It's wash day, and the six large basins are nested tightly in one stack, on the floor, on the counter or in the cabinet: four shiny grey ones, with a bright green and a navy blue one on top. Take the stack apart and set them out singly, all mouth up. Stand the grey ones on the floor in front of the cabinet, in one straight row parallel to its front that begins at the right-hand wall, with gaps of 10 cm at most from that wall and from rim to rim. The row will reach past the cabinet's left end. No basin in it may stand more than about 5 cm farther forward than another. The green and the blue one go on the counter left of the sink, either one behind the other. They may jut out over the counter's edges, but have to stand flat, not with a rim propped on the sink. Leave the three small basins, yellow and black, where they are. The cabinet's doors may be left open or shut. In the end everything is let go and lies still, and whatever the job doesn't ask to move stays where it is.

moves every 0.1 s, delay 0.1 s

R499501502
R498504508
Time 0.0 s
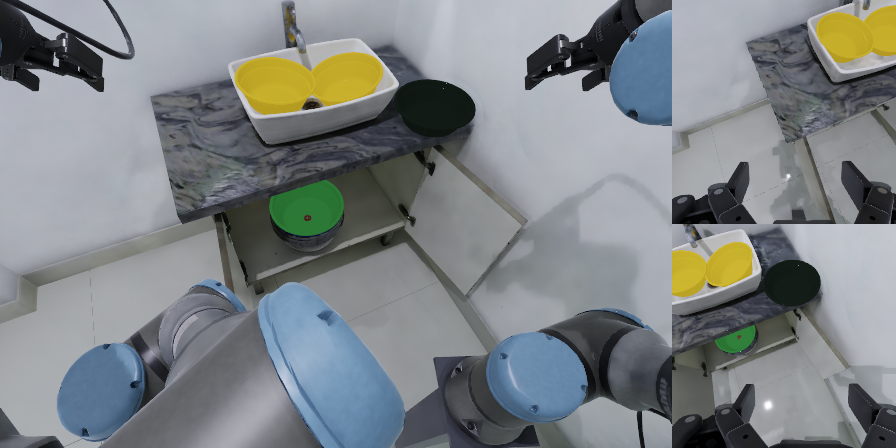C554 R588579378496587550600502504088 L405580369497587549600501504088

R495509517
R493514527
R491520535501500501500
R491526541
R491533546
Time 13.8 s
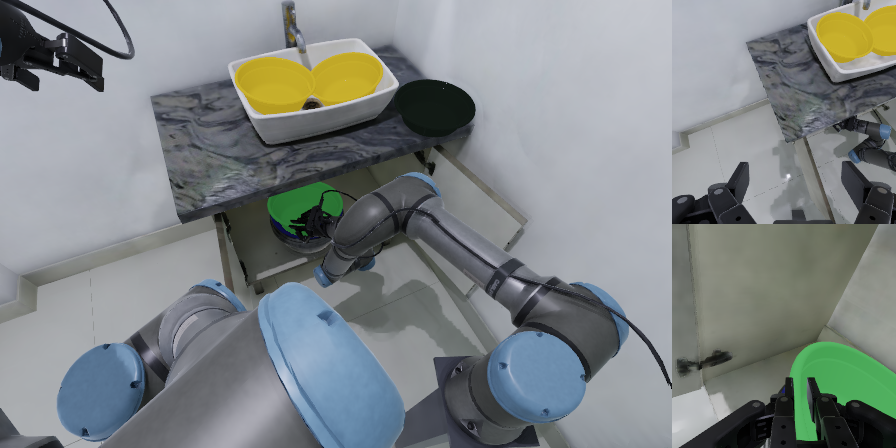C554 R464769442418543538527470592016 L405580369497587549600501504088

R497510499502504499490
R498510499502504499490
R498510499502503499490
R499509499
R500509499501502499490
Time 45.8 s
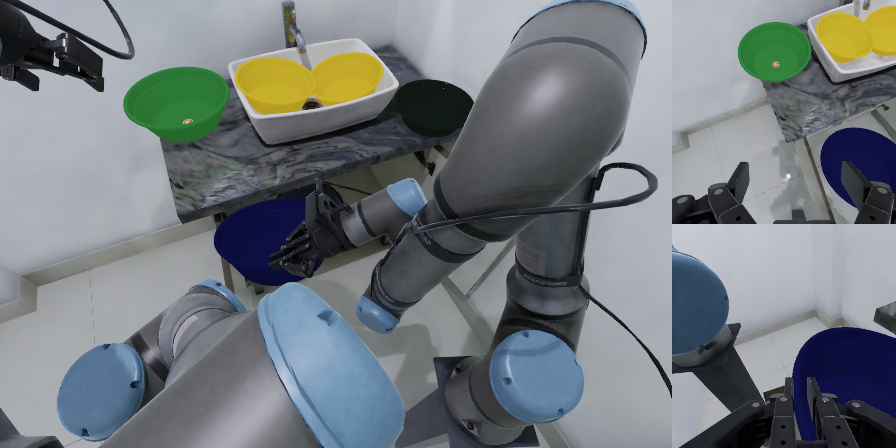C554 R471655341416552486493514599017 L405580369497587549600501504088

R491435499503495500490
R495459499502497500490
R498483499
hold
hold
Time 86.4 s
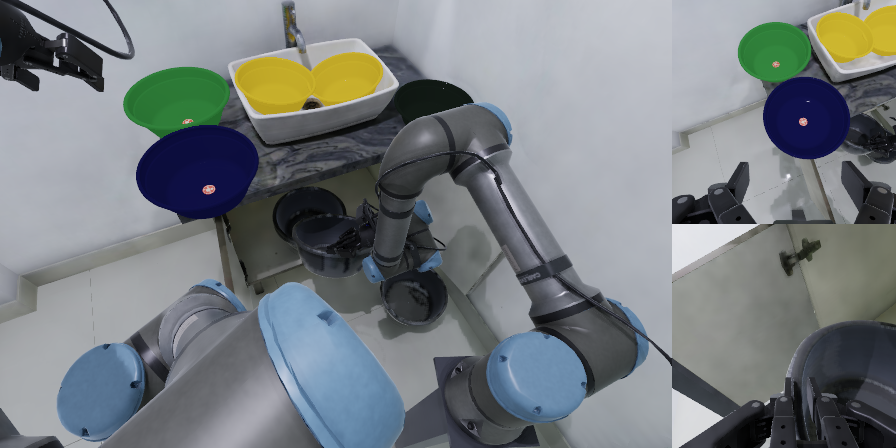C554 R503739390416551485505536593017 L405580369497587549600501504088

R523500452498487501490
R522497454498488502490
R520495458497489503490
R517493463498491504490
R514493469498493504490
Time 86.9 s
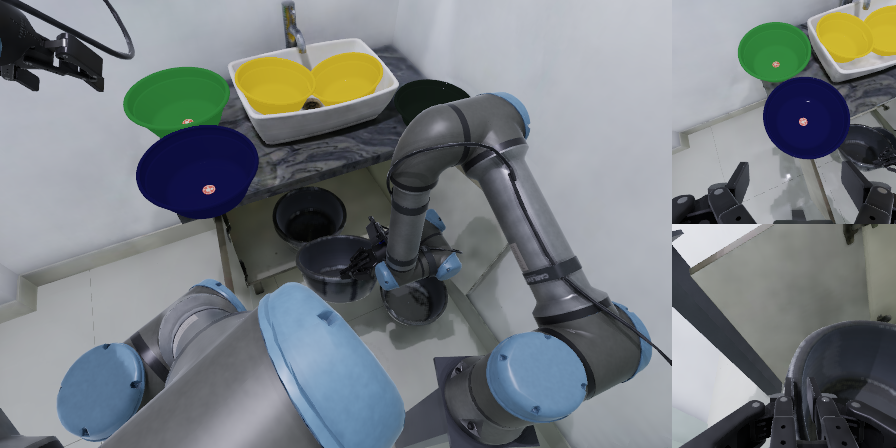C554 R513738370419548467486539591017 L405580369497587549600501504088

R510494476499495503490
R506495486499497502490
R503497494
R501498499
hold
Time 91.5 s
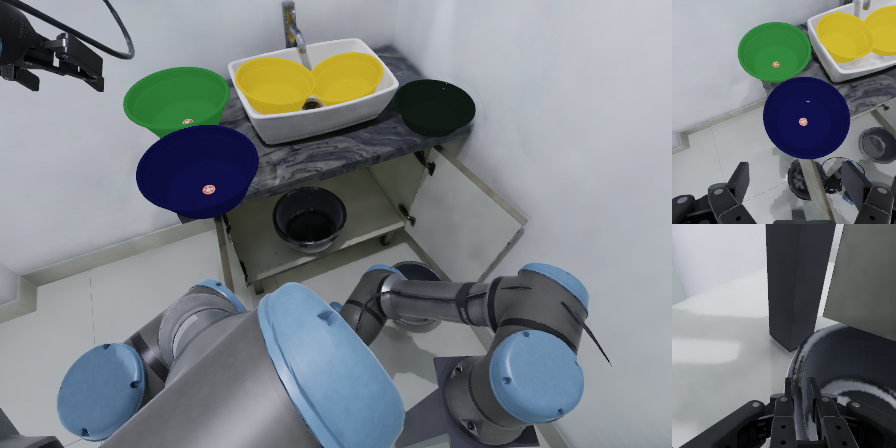C554 R466849322443551436423492563017 L405580369497587549600501504088

R500510499502500503490
R500510499502500503490
R501510499502500503490
R501510499502500502490
R501507499
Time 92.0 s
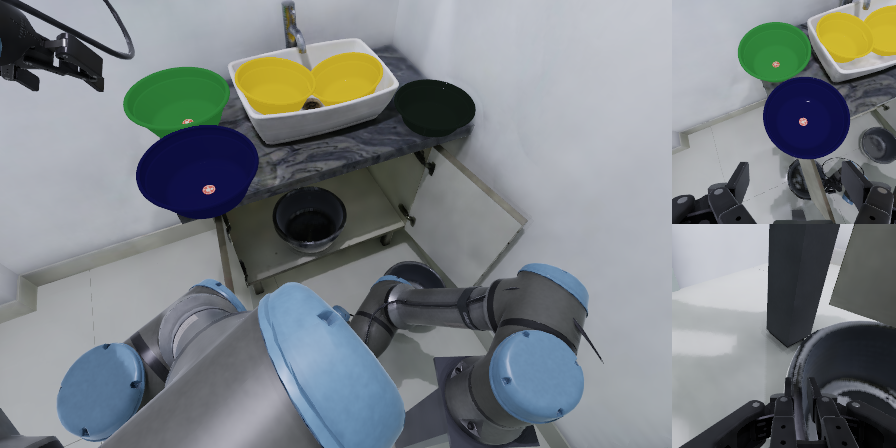C554 R466853322440550438423486563017 L405580369497587549600501504088

R501504499
R501502498500500500533
R501502499500500500533
R501501499500500500533
R500500499500500500522
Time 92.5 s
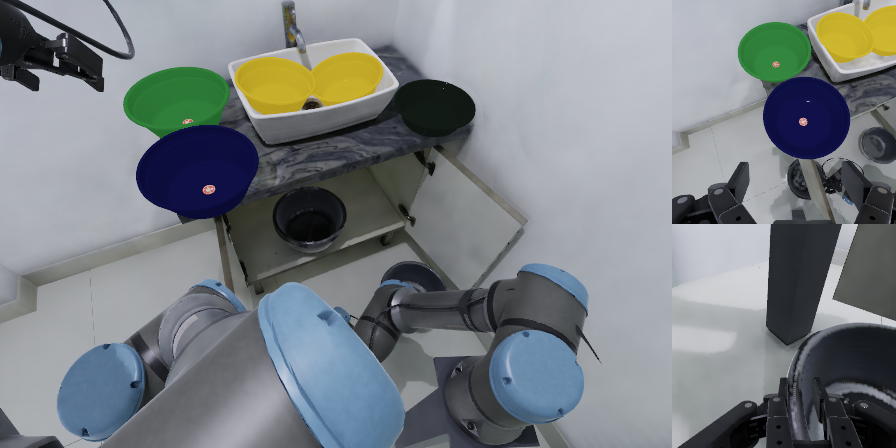C554 R466854322440550438423485563039 L405580369497587549600501504088

R505487503500500500510
R508475508
R512460521501504499500
R512456530503508499500
R513459539504515497500
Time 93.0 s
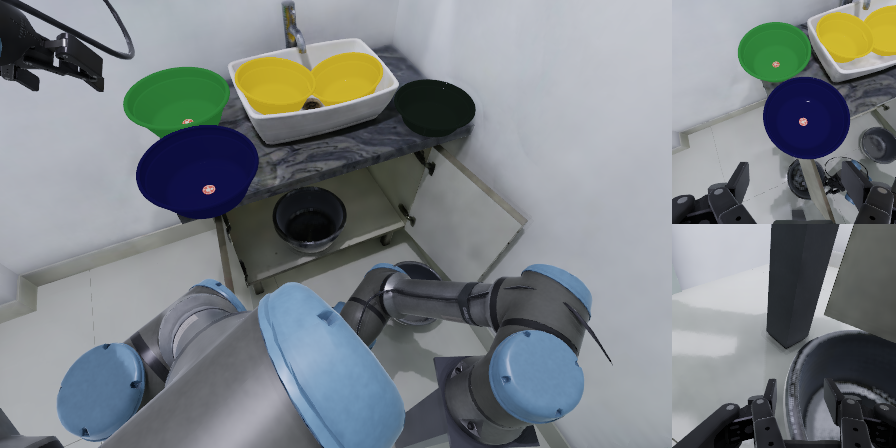C554 R470842328437552442426485566049 L405580369497587549600501504088

R512465542505518497500
R512468544506520496500
R512468544506520497500
R512468544506520497500
R512468544506520497500
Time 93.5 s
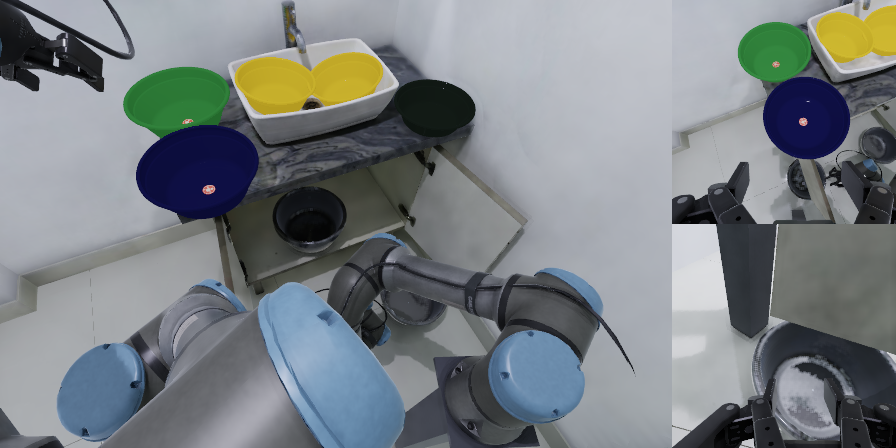C554 R476827348426559468448481584049 L405580369497587549600501504088

R512467544506520496500
R512467545505521496500
R513468544505521497500
R513468544506520497500
R513468544506520497500
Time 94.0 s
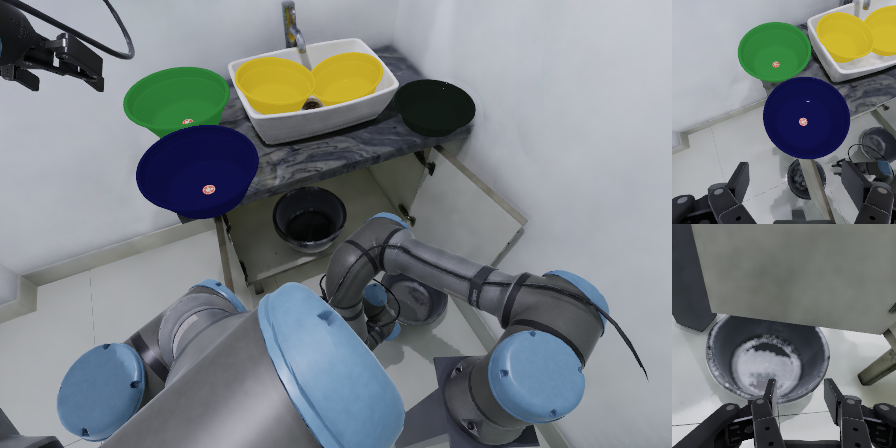C554 R482813368424565498476475594049 L405580369497587549600501504088

R512468545506520496500
R513468544506520497500
R513468544506520496500
R513467543506520497500
R512467544505520497500
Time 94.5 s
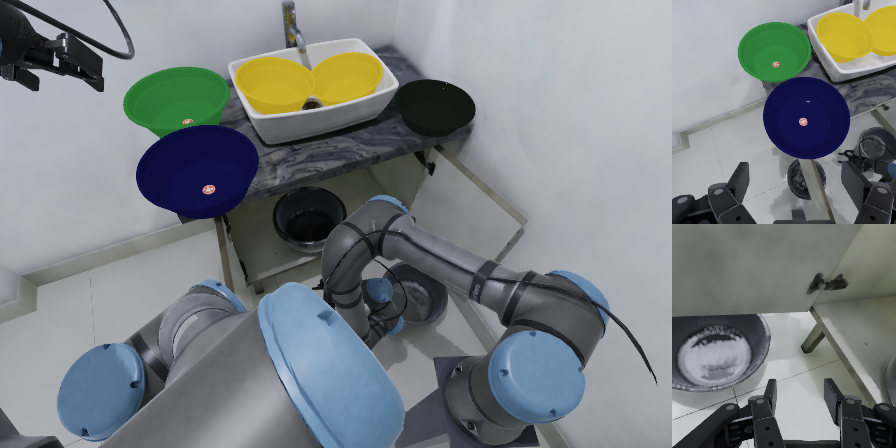C554 R489798388433568529506466594049 L405580369497587549600501504088

R513467543506520497500
R513467544506520496500
R513467543506520496500
R513467543505520497500
R513468542505520497500
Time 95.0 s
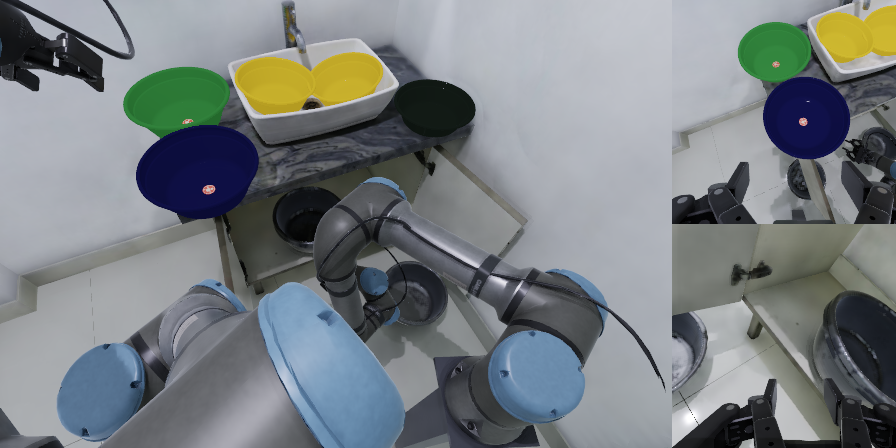C554 R495783408450568554533457584049 L405580369497587549600501504088

R513468543506520497500
R508479527504513498500
R503491511502505499500
hold
hold
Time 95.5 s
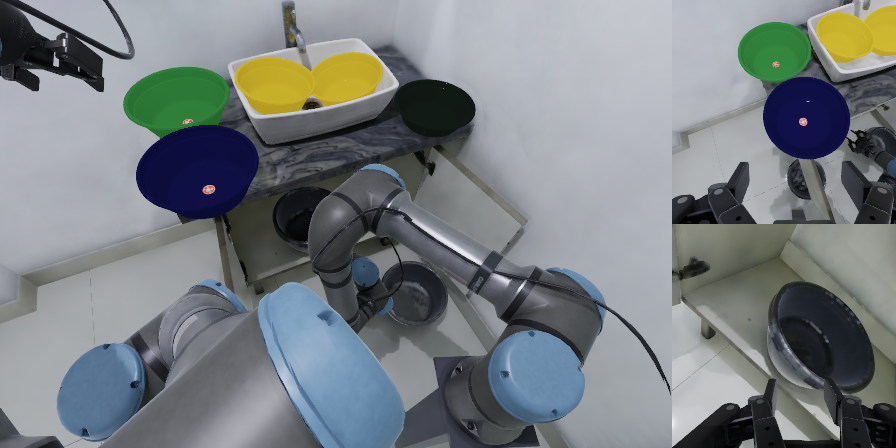C554 R498775419462566565545451575049 L405580369497587549600501504088

hold
hold
R496503502499500501500
R487512506497498503500
R475523513494495505500
R466531519492492507500
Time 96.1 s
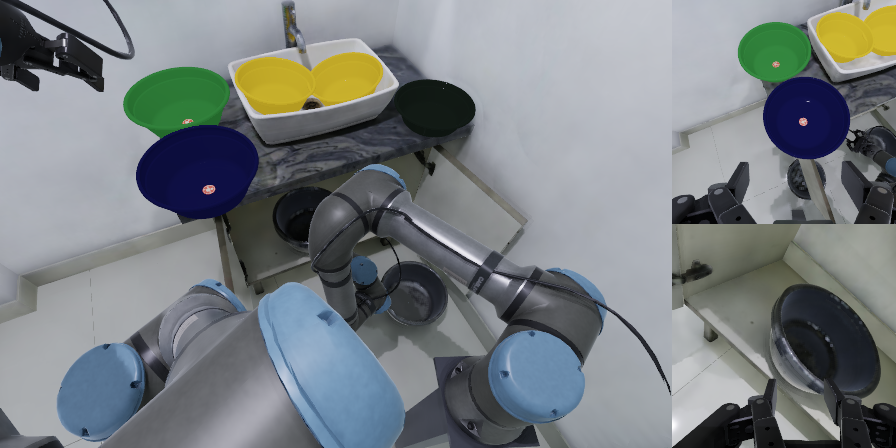C554 R494778421458566562545455578049 L405580369497587549600501504088

R459533524490491509500
R457531527489490511500
R458526529489489512500
R463518529490489513500
R469511527491490512500
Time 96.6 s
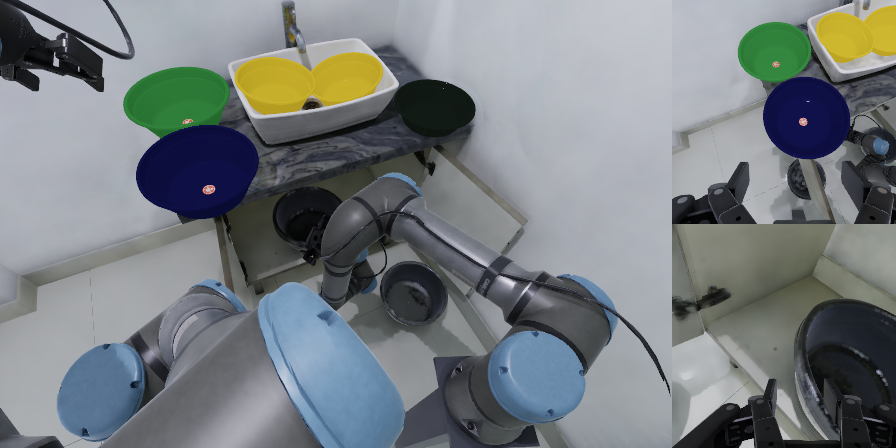C554 R474790434438566543536476590049 L405580369497587549600501504088

R477505524492491510500
R485501518494493508500
R492499511496496505500
R498500504498498502500
hold
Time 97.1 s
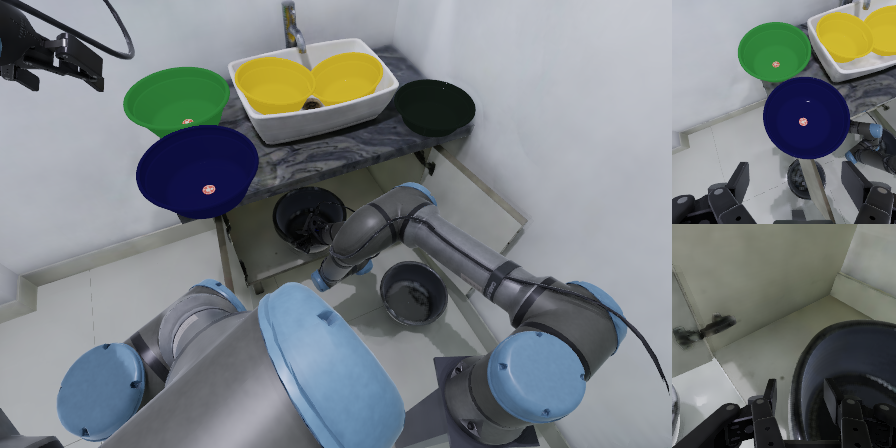C554 R466791441427561530529488595049 L405580369497587549600501504088

R501502500
hold
hold
R501502499
hold
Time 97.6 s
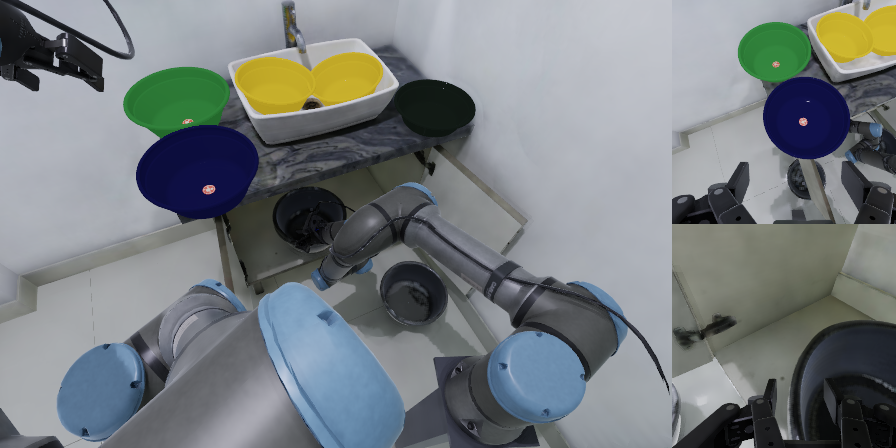C554 R467791441427561530529488595049 L405580369497587549600501504088

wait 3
R500503500500501500487
R500507501500501500487
R500509501501501500487
R500509501
R500509501
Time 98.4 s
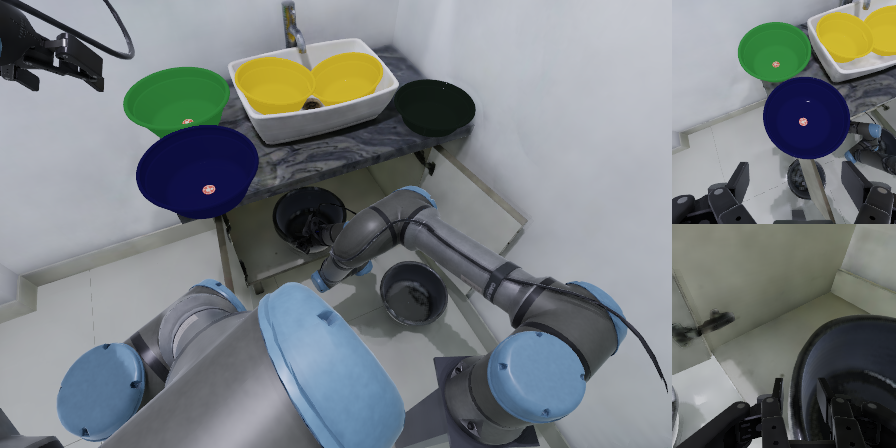C554 R467794441427561531530488595036 L405580369497587549600501504088

R499508501
R499505500500500500465
R500502500500500500465
R499500500500500500465
R500500500500500500481
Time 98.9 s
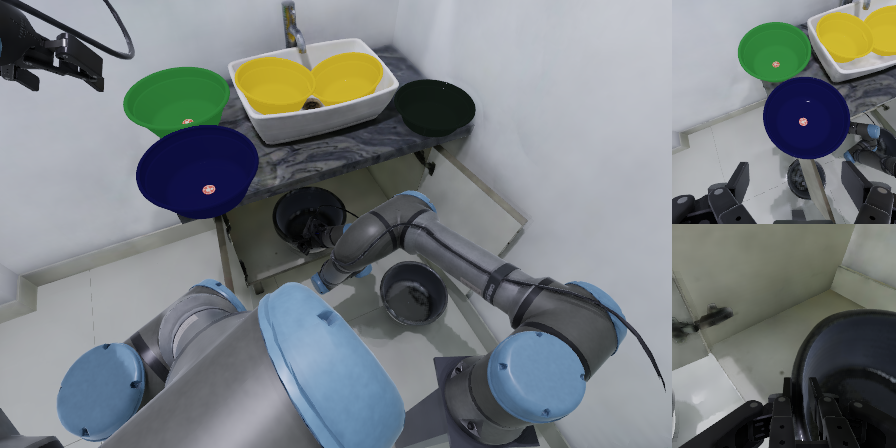C554 R467796442427561531530487594017 L405580369497587549600501504088

R500500500500500500484
R500500500500500500484
R500500500500500500484
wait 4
R500496501499500501490
R500492502
R500488502498500501490
R500486504498500501490
R500481505497500501490
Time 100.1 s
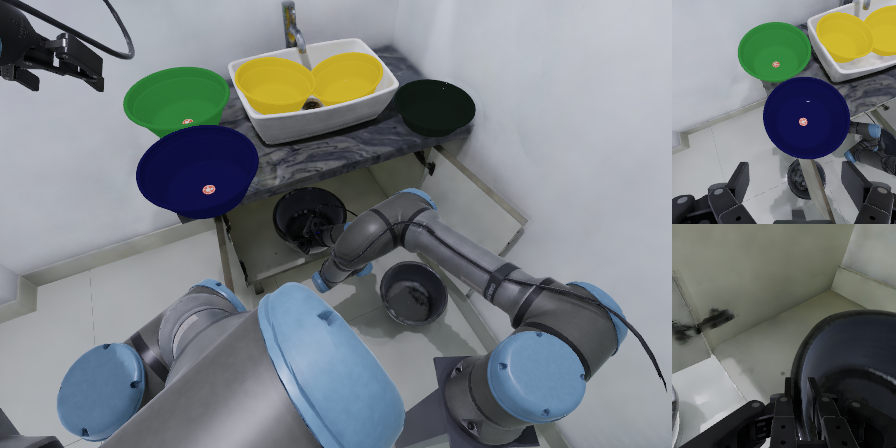C554 R467794441427561530530490595017 L405580369497587549600501504088

R500478506497500501490
R500475506496500501490
R500474507497500502490
R500474507496500502490
R500475506497500502490
